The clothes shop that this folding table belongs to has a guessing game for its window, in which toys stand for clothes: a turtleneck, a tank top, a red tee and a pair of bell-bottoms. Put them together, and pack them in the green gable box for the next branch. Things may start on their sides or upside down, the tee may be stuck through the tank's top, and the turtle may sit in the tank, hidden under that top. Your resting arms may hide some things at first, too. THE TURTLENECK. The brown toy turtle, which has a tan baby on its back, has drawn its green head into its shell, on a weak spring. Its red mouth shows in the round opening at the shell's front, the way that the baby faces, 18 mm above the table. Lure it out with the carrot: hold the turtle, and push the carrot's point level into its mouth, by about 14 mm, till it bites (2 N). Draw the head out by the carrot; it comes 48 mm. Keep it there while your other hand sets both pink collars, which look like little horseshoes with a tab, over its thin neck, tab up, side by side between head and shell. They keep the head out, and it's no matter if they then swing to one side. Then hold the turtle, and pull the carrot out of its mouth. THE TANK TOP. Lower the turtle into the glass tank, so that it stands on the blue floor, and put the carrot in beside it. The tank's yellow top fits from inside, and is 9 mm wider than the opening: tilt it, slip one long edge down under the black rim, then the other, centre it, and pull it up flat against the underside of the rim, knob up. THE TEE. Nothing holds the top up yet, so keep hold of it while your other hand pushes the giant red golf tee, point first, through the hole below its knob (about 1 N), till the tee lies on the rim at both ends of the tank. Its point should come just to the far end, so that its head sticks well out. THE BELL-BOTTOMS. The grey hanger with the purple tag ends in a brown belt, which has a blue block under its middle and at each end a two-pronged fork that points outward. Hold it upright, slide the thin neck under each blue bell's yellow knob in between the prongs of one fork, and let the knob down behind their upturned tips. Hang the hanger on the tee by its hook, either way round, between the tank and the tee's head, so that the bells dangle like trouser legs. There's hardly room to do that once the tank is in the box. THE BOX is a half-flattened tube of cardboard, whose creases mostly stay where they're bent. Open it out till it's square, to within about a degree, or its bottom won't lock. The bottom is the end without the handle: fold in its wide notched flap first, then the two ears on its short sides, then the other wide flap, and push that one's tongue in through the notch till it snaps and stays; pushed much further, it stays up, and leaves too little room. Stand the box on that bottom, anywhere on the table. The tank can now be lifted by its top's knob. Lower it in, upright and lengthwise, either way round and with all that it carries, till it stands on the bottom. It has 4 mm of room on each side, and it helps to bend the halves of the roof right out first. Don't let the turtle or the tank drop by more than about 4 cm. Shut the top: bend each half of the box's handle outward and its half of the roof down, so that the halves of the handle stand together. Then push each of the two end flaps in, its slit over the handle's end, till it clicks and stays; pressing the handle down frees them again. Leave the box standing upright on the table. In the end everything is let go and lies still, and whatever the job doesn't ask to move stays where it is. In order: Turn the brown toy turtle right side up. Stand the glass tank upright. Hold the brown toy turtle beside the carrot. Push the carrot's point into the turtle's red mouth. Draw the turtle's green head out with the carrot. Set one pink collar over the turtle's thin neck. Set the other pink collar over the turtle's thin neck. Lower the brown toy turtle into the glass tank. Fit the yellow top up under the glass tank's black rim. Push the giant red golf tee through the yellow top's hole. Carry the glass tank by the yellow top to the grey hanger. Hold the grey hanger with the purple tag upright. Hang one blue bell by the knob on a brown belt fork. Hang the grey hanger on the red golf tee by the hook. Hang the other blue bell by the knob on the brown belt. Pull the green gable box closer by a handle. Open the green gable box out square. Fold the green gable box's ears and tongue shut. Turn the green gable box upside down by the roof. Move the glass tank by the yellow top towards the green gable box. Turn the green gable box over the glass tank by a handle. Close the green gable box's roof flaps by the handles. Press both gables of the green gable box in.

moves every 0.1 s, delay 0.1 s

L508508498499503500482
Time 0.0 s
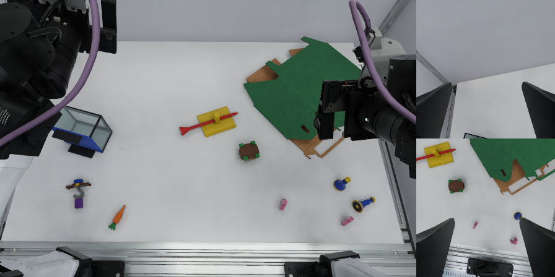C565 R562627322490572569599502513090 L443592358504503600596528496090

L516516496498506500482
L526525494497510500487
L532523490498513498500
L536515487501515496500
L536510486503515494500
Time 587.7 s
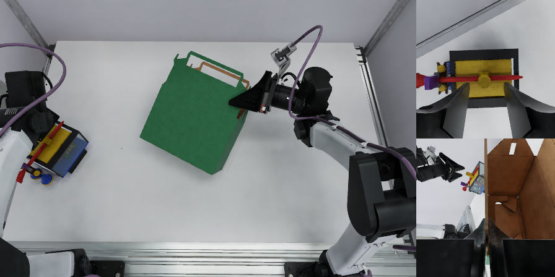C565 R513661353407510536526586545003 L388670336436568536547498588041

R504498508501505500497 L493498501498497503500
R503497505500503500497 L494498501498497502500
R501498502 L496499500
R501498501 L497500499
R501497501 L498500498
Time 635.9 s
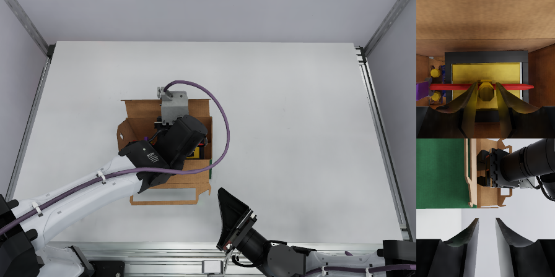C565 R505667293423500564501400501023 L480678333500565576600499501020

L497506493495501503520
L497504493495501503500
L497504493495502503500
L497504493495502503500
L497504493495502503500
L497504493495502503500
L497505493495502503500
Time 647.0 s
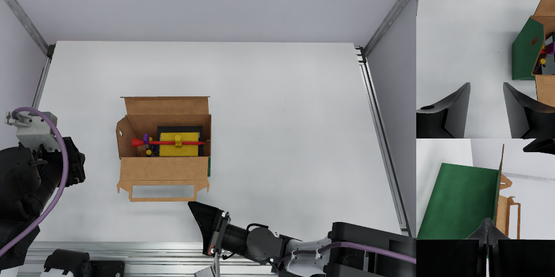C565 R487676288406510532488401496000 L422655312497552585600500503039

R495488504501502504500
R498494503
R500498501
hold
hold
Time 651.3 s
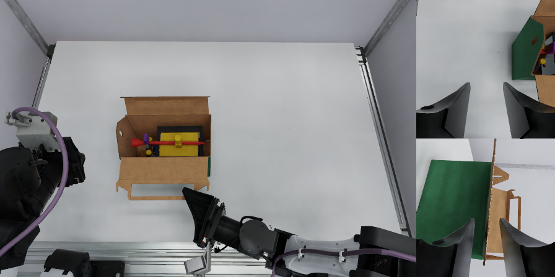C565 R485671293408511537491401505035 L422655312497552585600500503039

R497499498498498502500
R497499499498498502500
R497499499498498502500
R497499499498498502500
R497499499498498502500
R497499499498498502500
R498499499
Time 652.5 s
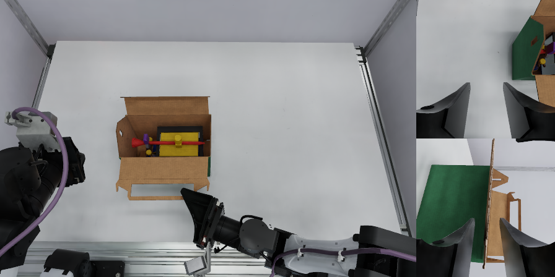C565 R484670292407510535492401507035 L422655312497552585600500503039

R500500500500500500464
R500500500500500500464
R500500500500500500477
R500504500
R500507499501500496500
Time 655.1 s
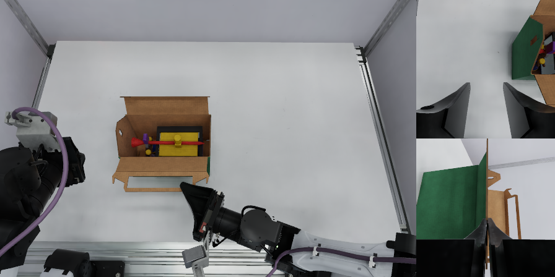C565 R484660296407509535500403526003 L422655312497552585600500503039

R502493505468498499498
R502493506467498498498
R502494507466498498498
R503495506466497497498
R503495505466497498498
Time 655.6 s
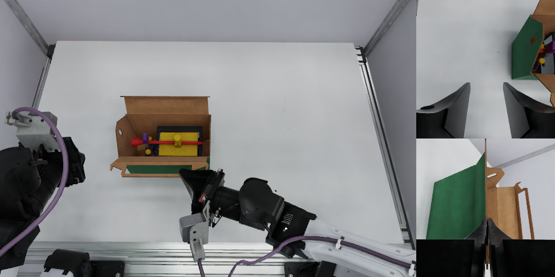C565 R484653302407521530501420560003 L422655312497552585600500503039

R503497506466497498498
R502497508467497498498
R502497509468497498498
R502498509468497498498
R502498509468497498498
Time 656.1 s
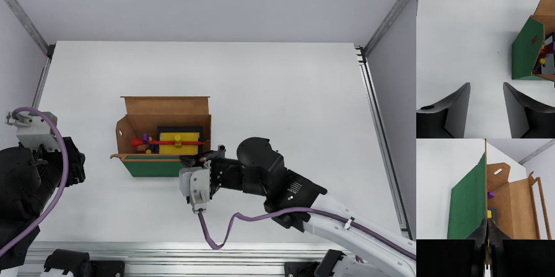C565 R484649309407529521501444583003 L422655312497552585600500503039

R502498509468497498498
R502499512468497499498
R502500514468497499498
R502501515471497499498
R502501516473497499498
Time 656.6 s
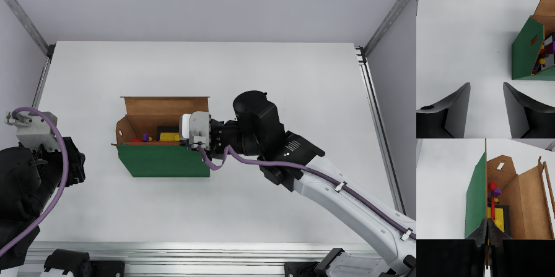C565 R484648319407536509501477597003 L422655312497552585600500503039

R502505517479497500498
R502508519483497500498
R502507512490497500498
R501509510492497500498
R501509507494498500498
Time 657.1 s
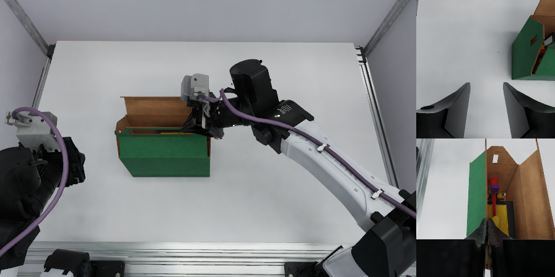C565 R483651327407537502500496600003 L422655312497552585600500503039

R501510508495498500498
R501509507496498500498
R501509505496498500498
R501508504497498500498
R501508503497498500498
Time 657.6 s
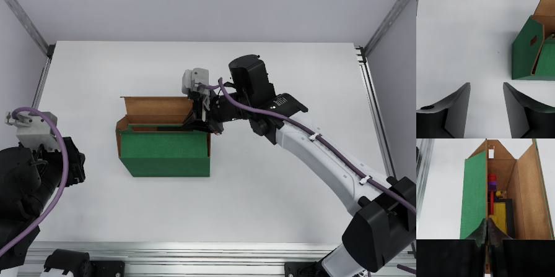C565 R483654331407537499500502600003 L422655312497552585600500503039

R501508503498498500498
R501508503498498500498
R501508504
R501507503
R501504501
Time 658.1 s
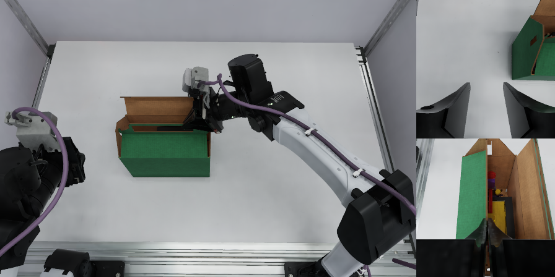C565 R483657332407537497499505600003 L422655312497552585600500503039

R501502500
R501501500500499501528
R501501500500499501528
R501501499500499500524
R501502498
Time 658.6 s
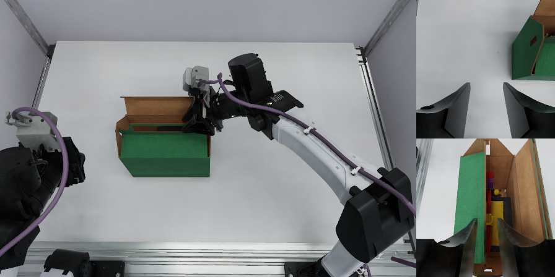C565 R483657333407537498500504600029 L422655312497552585600500503039

R501503497
R501503497
R501503497
R501503497
R501503497
R501503497
R501502497
R502501496
R502501496
R502501497
R502501497
R501501497
R501501497
R501501497
R501501497
R502501497
R503493496
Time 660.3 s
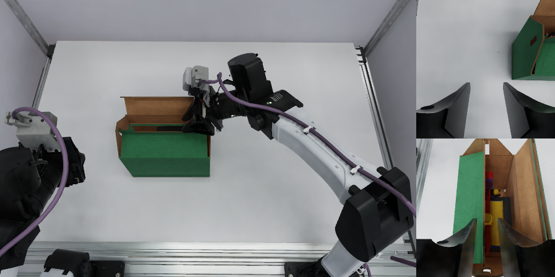C565 R483657333407537498499505600029 L422655312497552585600500503039

R504485496499499498500
R506472496500499497500
R509464496500499495500
R516466499500500492500
R524472502500500488500
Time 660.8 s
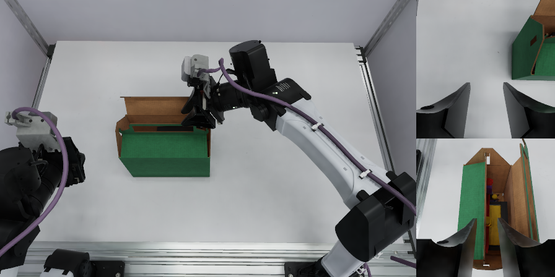C565 R484643334407537498498500600029 L422655312497552585600500503039

R524486507499501485500
R522497511498502482500
R515510508496502484540
R510517504495502485540
R509519501494502488540
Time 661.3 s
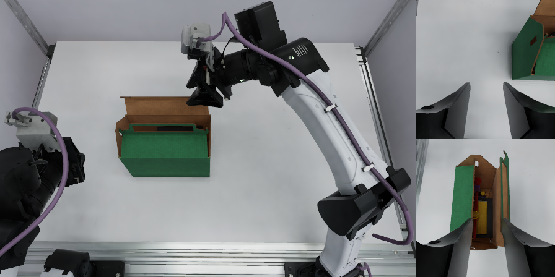C565 R488635340412548499498497600070 L422655312497552585600500503039

R506513502496502490521
R503509503497501492516
R503508501498501493506
R504508499498501494500
R505510496497501495500
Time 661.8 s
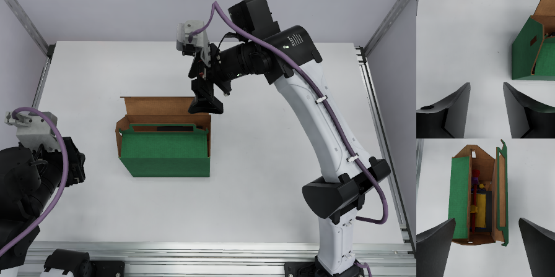C565 R488636341415553499498499600088 L422655312497552585600500503039

R504507497498501496500
R503505499499501497500
R502505499500501497500
R502505500500501497500
R502505500500501497500
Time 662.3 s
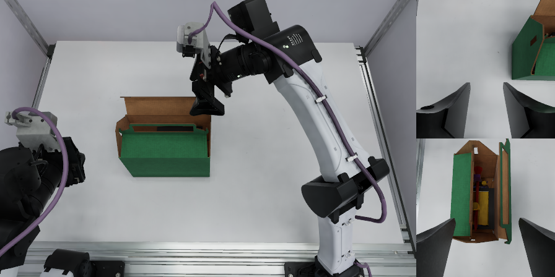C565 R489637341416554498498500600088 L422655312497552585600500503039

R502505500500501497500
R502505500
R502505500
R502505500
R502505500
R501504500
R501504500
R501504500
R501504500
R501504500
R501504500
R501504500
R501504500
R501504500
R501504500
R497510502500501497500
R492517504500501496500
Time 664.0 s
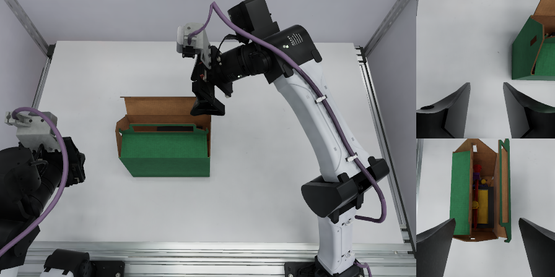C565 R489637341416555499499500600088 L422655312497552585600500503039

R489525505499501494500
R485533504499500494500
R486537501499500493500
R488536497499501494500
R490527492501501496500
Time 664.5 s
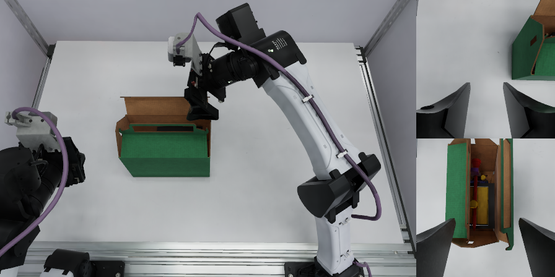C565 R486648341421561497498503600088 L422655312497552585600500503039

R491514488503501498500
R494496489505501501500
R495491489505501502500
R495494491504501502500
R496500492503502501500
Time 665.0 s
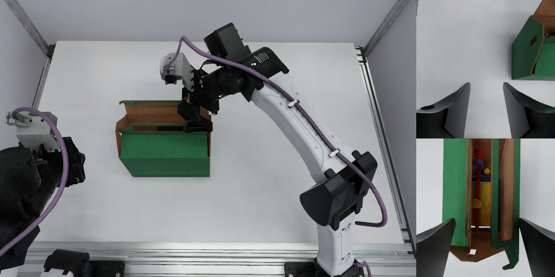C565 R484656339423564497498501600088 L422655312497552585600500503039

R497500493
R497500493
R497497494
R497497494502501501500
R496497494
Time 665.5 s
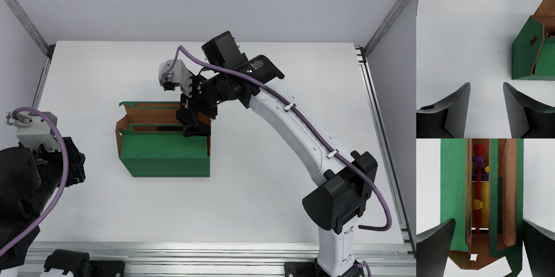C565 R483660338424565497498502600088 L422655312497552585600500503039

R497495495
R498495494
R499493495
R499492495
R499492494
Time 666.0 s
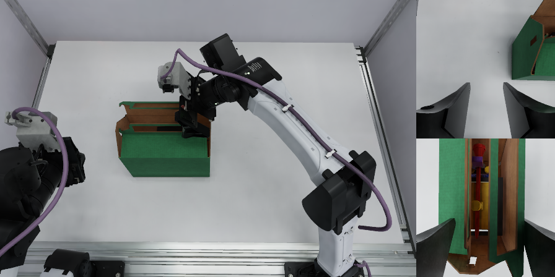C565 R483661338424565497498502600088 L422655312497552585600500503039

R499492494
R499492494
R499491494
R499491494
R499491495
R500492496
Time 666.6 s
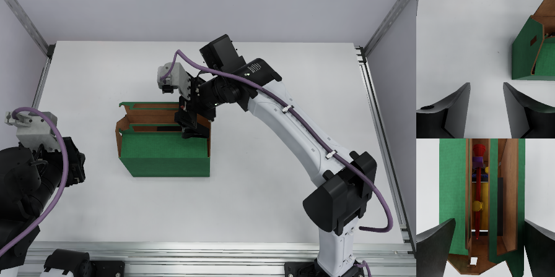C565 R483660338424565498498501600088 L422655312497552585600500503039

R500492496
R500493496
R500493496
R500493496
R500493496
R500493495
R500492496
R499494497
R499497499
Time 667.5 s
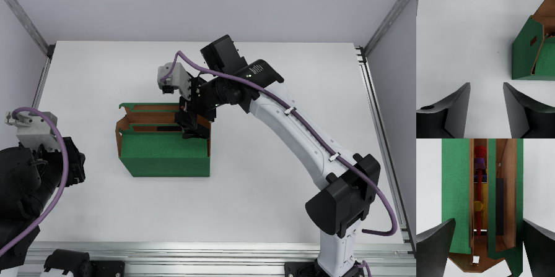C565 R483659337423564499499500600088 L422655312497552585600500503039

R499499499
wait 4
R503491500
R507484500500500501500
R511475501500500502500
R514467502500500503500
R515461501501500504500
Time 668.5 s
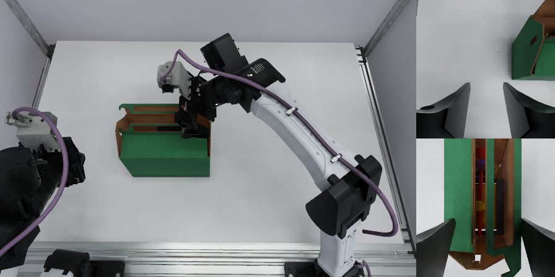C565 R483655337423564499499500600088 L422655312497552585600500503039

R518462501500499504500
R518468498501498504460
R517472496504497505460
R513484493510496505460
R511491490516495505479
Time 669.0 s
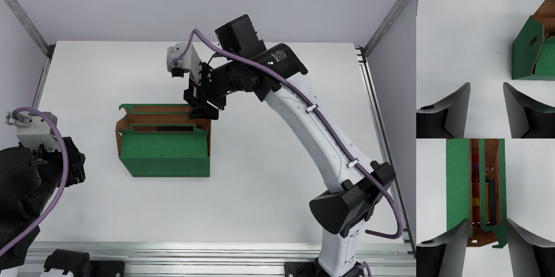C565 R488645338421561504501495600046 L422655312497552585600500503039

R508496491522495506483
R504494499528495507493
R501494506532496508500
R498494508534496507500
R498495508535496507500
